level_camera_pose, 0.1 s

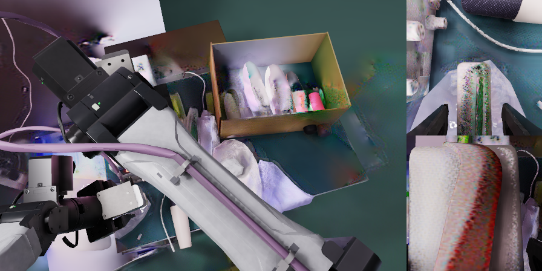R -139 455 218, -15 87 47, 96 0 29, 89. L -189 626 82, 42 88 22, 38 5 -92, 45. Camera 660, -3 93 36, 100 3 0
R465614305485587547596500529089 L453656270542588522538505408045

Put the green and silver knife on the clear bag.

R466613304487587548596499529090 L452653269543588521537504407046
